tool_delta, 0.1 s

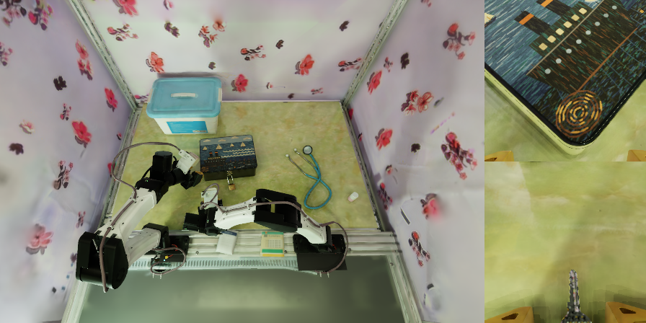R -128 938 340, -11 64 76, 99 0 14, 31. L -189 829 433, 51 64 57, 75 -1 -66, 49. Camera 950, 0 87 50, 100 0 0

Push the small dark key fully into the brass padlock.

R495504504499498499499 L500500500500500500499
